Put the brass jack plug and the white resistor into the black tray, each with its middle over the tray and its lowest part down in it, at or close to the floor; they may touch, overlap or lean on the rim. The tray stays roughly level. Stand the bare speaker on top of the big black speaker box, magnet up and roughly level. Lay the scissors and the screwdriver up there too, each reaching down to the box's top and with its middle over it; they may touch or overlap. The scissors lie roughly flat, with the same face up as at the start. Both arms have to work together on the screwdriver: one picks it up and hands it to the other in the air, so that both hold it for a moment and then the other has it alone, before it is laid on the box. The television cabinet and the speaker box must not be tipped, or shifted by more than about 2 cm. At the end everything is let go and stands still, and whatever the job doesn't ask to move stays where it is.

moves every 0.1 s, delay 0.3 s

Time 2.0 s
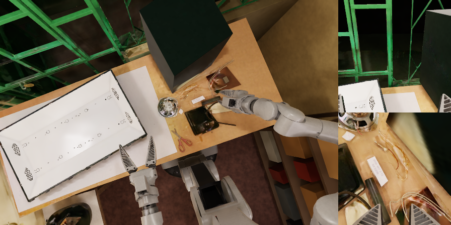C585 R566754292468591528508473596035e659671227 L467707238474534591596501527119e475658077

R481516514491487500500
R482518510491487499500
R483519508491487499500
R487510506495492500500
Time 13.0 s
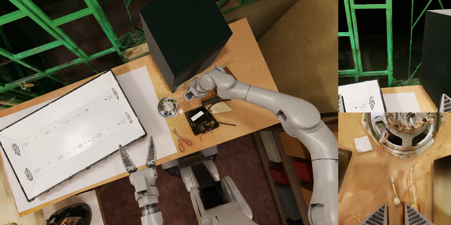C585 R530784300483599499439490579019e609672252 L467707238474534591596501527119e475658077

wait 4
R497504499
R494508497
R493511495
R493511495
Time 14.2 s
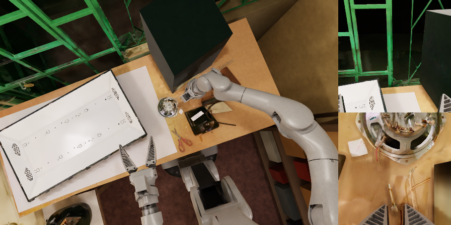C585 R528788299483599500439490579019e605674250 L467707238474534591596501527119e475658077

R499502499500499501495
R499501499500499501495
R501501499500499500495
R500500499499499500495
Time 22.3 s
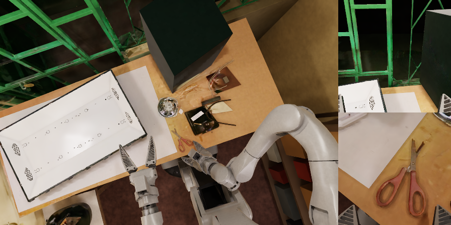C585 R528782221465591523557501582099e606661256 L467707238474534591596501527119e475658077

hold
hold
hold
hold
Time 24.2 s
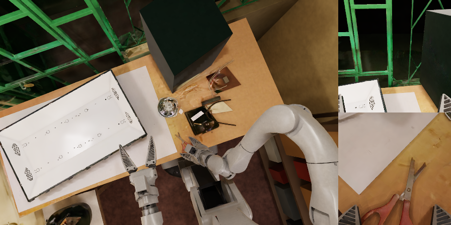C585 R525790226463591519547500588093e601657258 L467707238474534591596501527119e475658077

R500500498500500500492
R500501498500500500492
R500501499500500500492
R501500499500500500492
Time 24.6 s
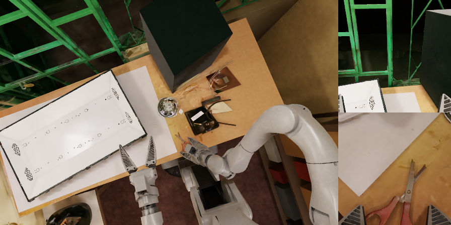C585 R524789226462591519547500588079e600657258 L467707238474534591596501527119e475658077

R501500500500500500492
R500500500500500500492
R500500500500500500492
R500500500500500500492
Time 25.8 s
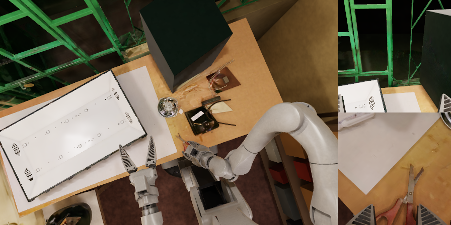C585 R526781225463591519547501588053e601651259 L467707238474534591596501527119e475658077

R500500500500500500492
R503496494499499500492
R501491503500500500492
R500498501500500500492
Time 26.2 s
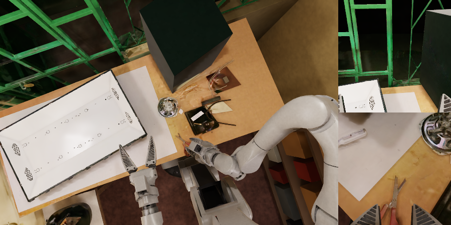C585 R528770229463591519547501588039e606639261 L467707238474534591596501527119e475658077

R499499501500500500492
R499499501500500500492
R499499501500500500492
R499499501500500500492
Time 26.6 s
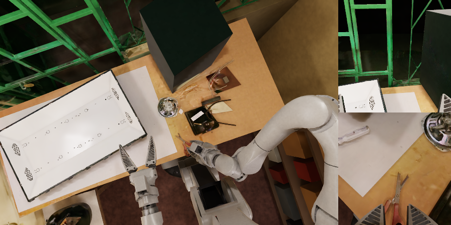C585 R529769229463591519548501588027e607638261 L467707238474534591596501527119e475658077

R499499500500500500492
R499500500500500500494
R500500500500500500495
R500500500500500500495
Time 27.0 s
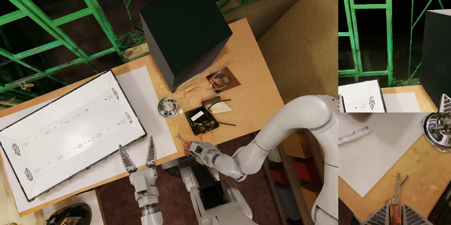C585 R528768229463591519547501588013e607638261 L467707238474534591596501527119e475658077

hold
hold
hold
R503505496500503499540
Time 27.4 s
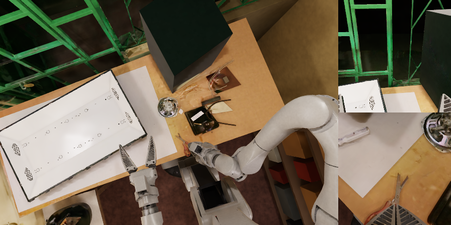C585 R528768229463591519548501588000e606638261 L467707238474534591596501527119e475658077

R506511491499506499540
R508517485498509498540
R510519483498511497540e480522496
R510519482498510497540e475518495
R508516485499508498540
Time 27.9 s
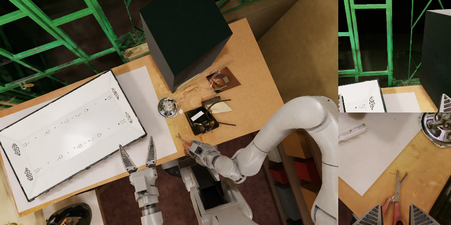C585 R530771227465591520552501585039e605642261 L467707238474534591596501527119e475658077

R507513488499507499524
R505509492499504499511e483503497
R505508493499503499500e479497497
R501505495500503500500
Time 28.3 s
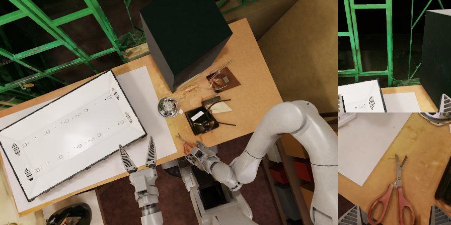C585 R532777222471593523563501578093e598649259 L467707238474534591596501527119e475658077

R502505496500503499500
R504506496500503499500e483499496
R503505496499503499500e479496496
R500503497
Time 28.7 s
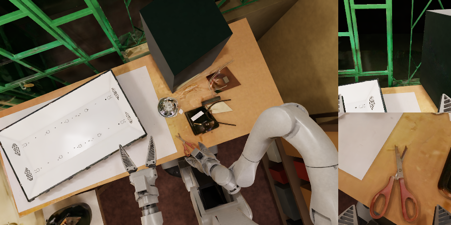C585 R534779220473593523566501575099e593650258 L467707238474534591596501527119e475658077

R500503498500502500500
R502504498500503500500e484499495
R503504498e480495494
hold
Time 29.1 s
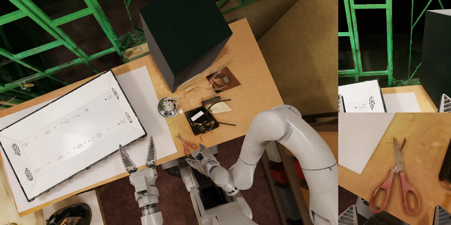C585 R535781218475594523569501573099e587650257 L467707238474534591596501527119e475658077

hold
hold
hold
hold
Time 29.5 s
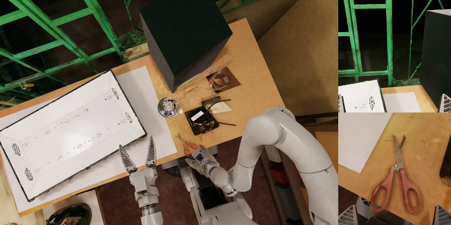C585 R535782217475594523570501571099e583649255 L467707238474534591596501527119e475658077

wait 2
R497504503
R494508506
R496507504
R497508501e491501496
R497509501e490501496
R494507503501500500500
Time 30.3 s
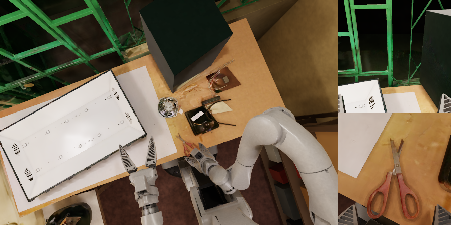C585 R534784220475594524570500571099e583649255 L467707238474534591596501527119e475658077

R496504503
R498505501
R499505500
R499506499
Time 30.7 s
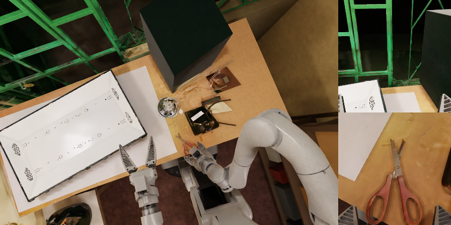C585 R533786221475594524570500571099e580649254 L467707238474534591596501527119e475658077

R500505498
R500505498
R500505498
R501505498
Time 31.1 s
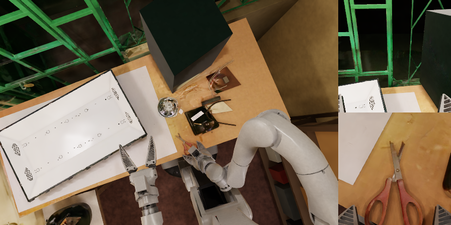C585 R532788222475594525571500571099e580650254 L467707238474534591596501527119e475658077

R501504497
R501503497499500500495
R501502497499500500495
R502502498500500499492
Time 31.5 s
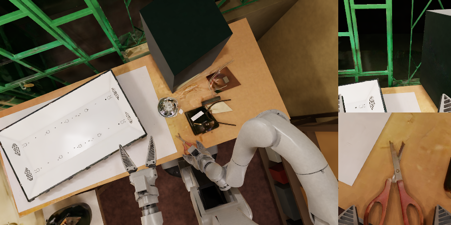C585 R531789222475594525571500571099e580651254 L467707238474534591596501527119e475658077

R501502497500500499492
R501501498500500500492
R500500499500500500492
R499500499500500500492
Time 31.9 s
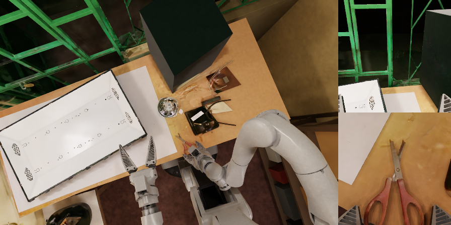C585 R532789222476594525571500571089e580651254 L467707238474534591596501527119e475658077

R500500500500500500492
R500500500500500500492
R500500500500500500495
R500500500500500500495
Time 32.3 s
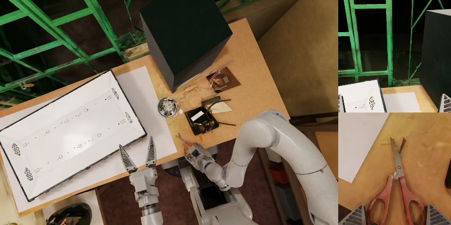C585 R532789221476594525571500571077e580651254 L467707238474534591596501527119e475658077

R500500500500500500506
hold
hold
hold
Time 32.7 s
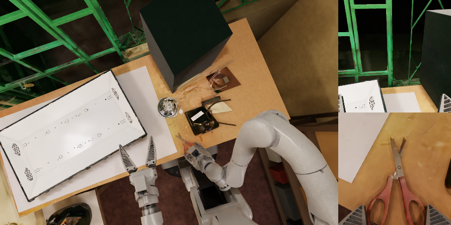C585 R532790221476594525571500571076e580650254 L467707238474534591596501527119e475658077

R500483500
R501466500
R504451510
R506445519
R509446530
R510448537
R509449540e537432502
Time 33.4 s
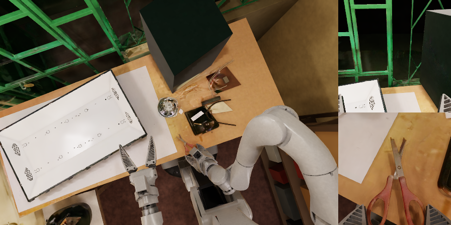C585 R533776221476594523571501571076e583640256 L467707238474534591596501527119e475658077

R509450541e542433496
R509450542
R510450542
R510450542
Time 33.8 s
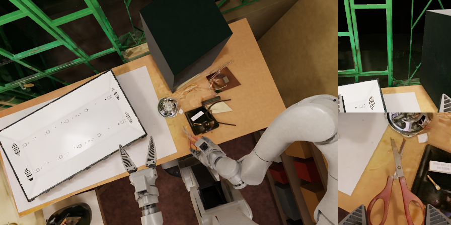C585 R537757233476594523571500571076e596617259 L467707238474534591596501527119e475658077

R510449542e554458475
R509449542e553467473
R509450541
R509450541
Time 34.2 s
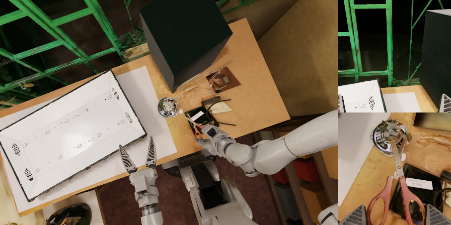C585 R542739247477594523570500571076e613596253 L467707238474534591596501527119e475658077

R509449541
R509449540e533490477
R510449539e529497482
R509450538
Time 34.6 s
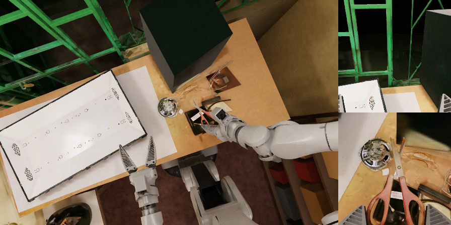C585 R546721262477594524570500571076e630585243 L467707238474534591596501527119e475658077

R508450539
R506451541
R504453542e500500500
R499459543e493504508
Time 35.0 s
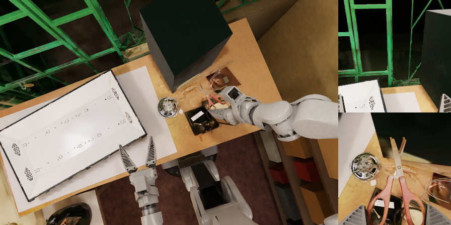C585 R551703276477594524571500570076e639582236 L467707238474534591596501527119e475658077

R497468541
R495480533
R494488527
R493494525
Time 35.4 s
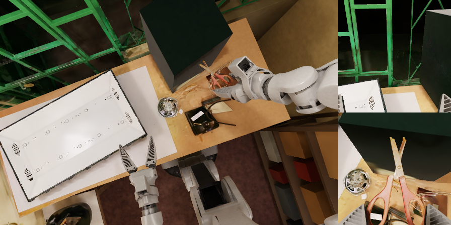C585 R551685293476594525571499571076e638582236 L467707238474534591596501527119e475658077

R493496526
R492498526
R492500526e482515517
R492503526e481517518
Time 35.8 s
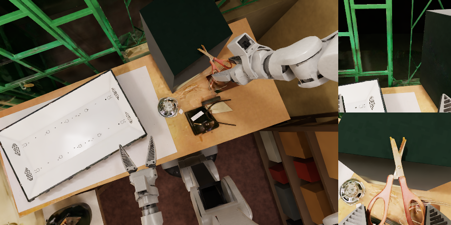C585 R549679305476594525571499570076e631583241 L467707238474534591596501527119e475658077

R494506526
R492506526
R491506525
R492506524
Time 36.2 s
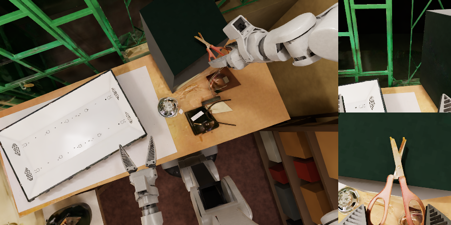C585 R546678316476594525571499570076e624588247 L467707238474534591596501527119e475658077

R492505523
R494504514
R495506510
R495507511e484504502
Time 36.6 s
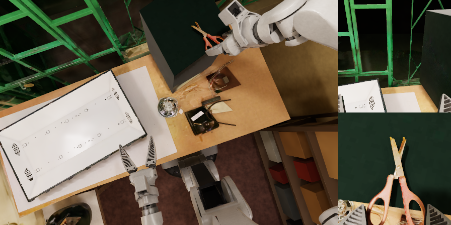C585 R543679327476594525571499570076e615594252 L467707238474534591596501527119e475658077

R495506508e487500500
R495504506
R496505505
R498507505
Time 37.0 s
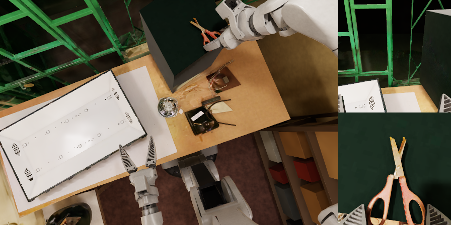C585 R542682332476594524571500570076e609597254 L467707238474534591596501527119e475658077

R498507503
R499506502
R499506502
R500506501e498496498
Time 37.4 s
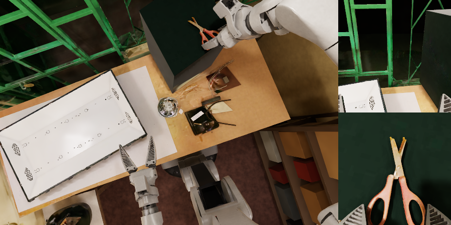C585 R541684334476594524571500570076e607598254 L467707238474534591596501527119e475658077

R500504501e497494497
R495499500
R495499500
R497499500
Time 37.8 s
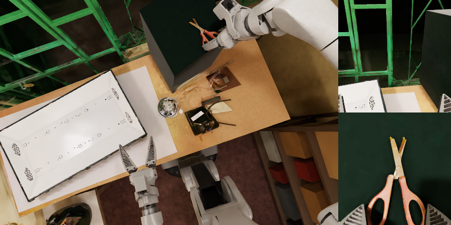C585 R542687334477594524571499570076e607598254 L467707238474534591596501527119e475658077

R499498501
R499498501
R499498501
R499498501
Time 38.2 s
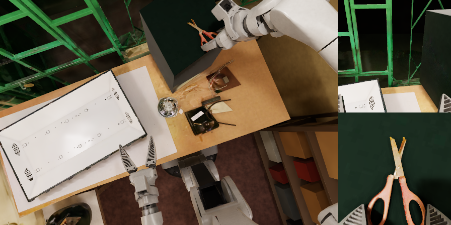C585 R541688334476594524571500571076e607598254 L467707238474534591596501527119e475658077

R499498501
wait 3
R499499500500501500520 L502512495496501499460
R499499500500501500520 L504523490493502499460
R501499500500500500513 L506531486490503498460
L506534484489504498460
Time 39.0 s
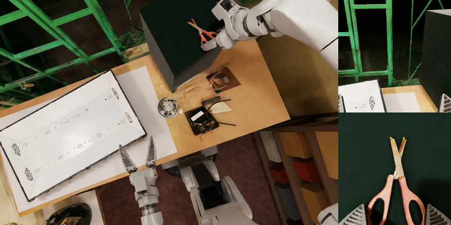C585 R541687334476594524571500570079e607597254 L467708237474534590596501527110e475658077

R506487494500498500500 L506533485490504498469
R509474488500496500500 L506531486491503498492
R507477491500497500500 L504520491494501499500e502502500
R508485487500492500495 L504519492494502499500e503504500
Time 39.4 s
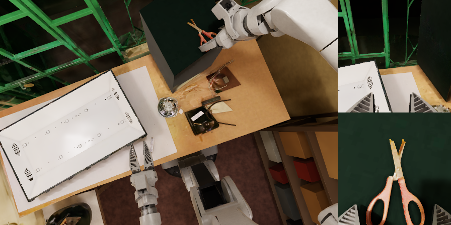C585 R541686334476594525571500571094e607597254 L469719233479546586597502523039e474656077

R512490479501485499495 L504522491494502499500
R508490474501482500492e530481485 L503526489493502499500
R503492472501482501492 L505527488492503498500
R502495471501481501492 L505527488492503498500
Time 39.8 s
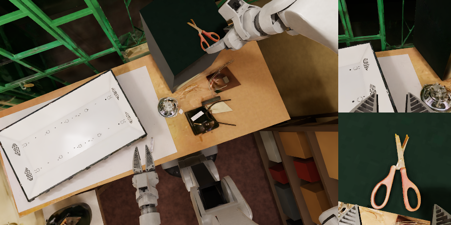C585 R545680329475594522564499577091e612591251 L470728228482554582598503520035e473656077

R501496471501481500492 L505527489492503499500
R499497471501482500492 L505527489492503499500
R498498471502482500492 L505527489492502499500
R498499470502482500492e522501493 L504527488493502499500
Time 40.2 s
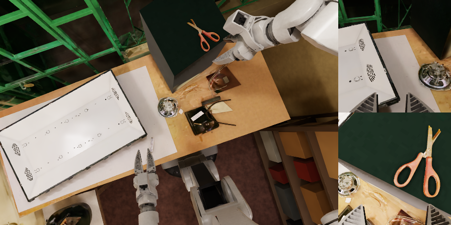C585 R548678318471594516541497591078e623586245 L472739224486563576599503516035e471657079

R497498470501481500492e520503494 L505526489493502498500
R497499469500482501492 L505527489493503498500
R497499470501482500492 L505527491493503499500
R498499470501482500492 L505528492493503499500e493516511
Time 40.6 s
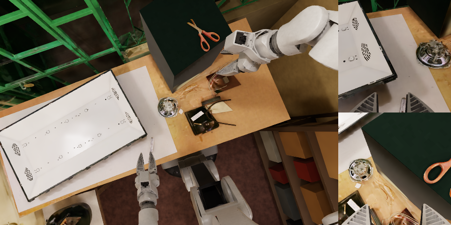C585 R548678307469594511517494598064e630584242 L473749219489571570599503513035e468659081

R497499470501481500495 L503528495492502499500
R498499470501481500500 L502528498492502499500
R498499470501482500500 L501527502493503499500
R498499472501484500500e511506498 L500525505494503499500
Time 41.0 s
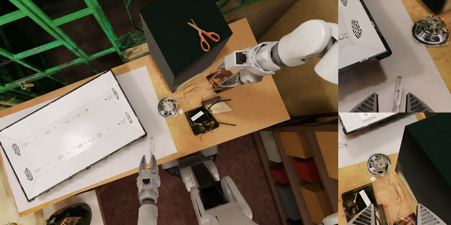C585 R547678295468595503491493599052e636584239 L476761214493578562600502509035e465663085

R498500476500486500500e509507500 L499521507495502499500
R498500480500489500500 L499516507496501499500
R499502488500494500500 L499508505
R499500495 L499507505498501500500
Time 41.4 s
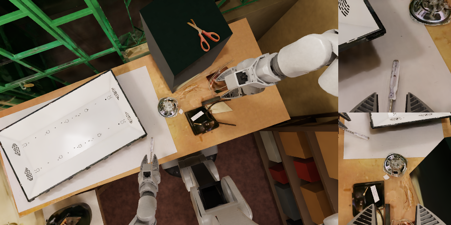C585 R547678285468595498468492594051e640585237 L477772214496584554600501505035e462671092

L501508504
L500508505498501500500
L500506504e490502512
L499505504498500500500e489500512
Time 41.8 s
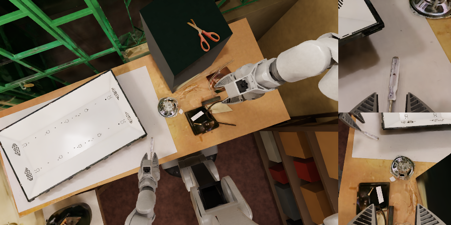C585 R547678281469595495461492592051e641585237 L476776216498586551600500504035e460676097

L499504504
L499504504499501500500
L500505502
L501504501498501499500
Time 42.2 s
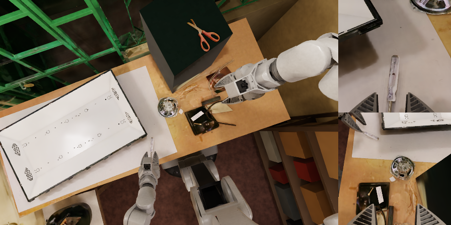C585 R547678281469595495461492592051e641585237 L476779217498587549600501504035e457677101

L501502501
Le495498504
Le495496502
hold
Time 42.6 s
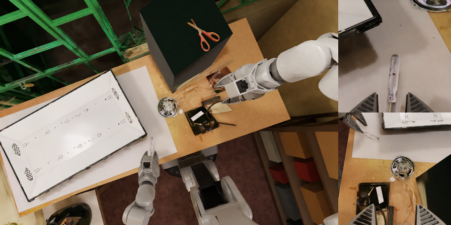C585 R547678281469595495461492592051e641585237 L476780217499588547600500502035e456678103

hold
hold
L501506506500503500500
L501512512501505500500
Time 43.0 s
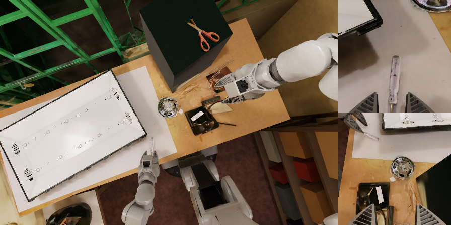C585 R547678281469595495461492592051e641585237 L476780218499588547600500502035e455678104

L496514518501506501500
L495514518501506501500
L493511517501504502500
L494509513
L496505509
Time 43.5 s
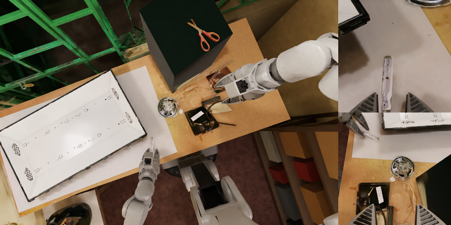C585 R547678281469595495461492592051e641585237 L478786221503589546600499496035e452678109

L496502507
L497501505
L497500504
L497499503501500500465
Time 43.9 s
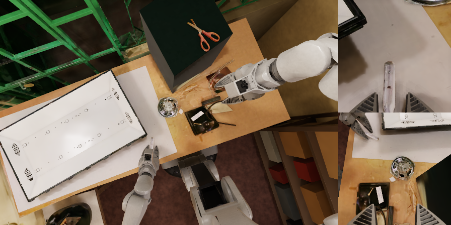C585 R547678281469595495461492592051e641585237 L478789224504588547600500493035e450680113

L497499502501500500465
L496500501500500501483
L498500500500500501485
L499500500500500501485
